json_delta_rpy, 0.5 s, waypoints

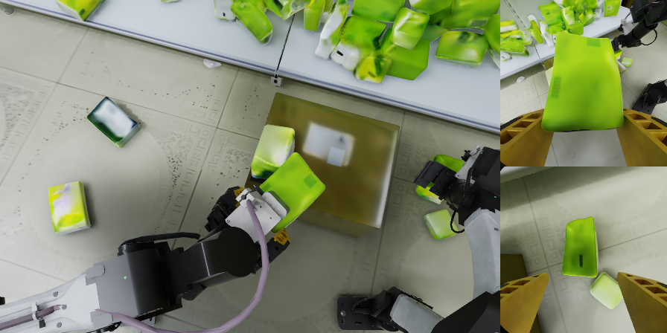R 285 -468 107, 41 -27 -87, -55 -84 0, 94. L 171 -29 322, 56 -57 -60, -73 -68 -3, 70. Camera 64 -10 891, 32 1 -95, 1 -100 0

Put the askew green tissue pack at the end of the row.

{"right": {"position": {"x": 0.1, "y": 0.0, "z": 0.2}}, "left": {"position": {"x": 6.6, "y": -68.7, "z": -7.4}, "rotation": {"roll": -2.5, "pitch": -0.5, "yaw": 14.0}, "grip": 0.31}}
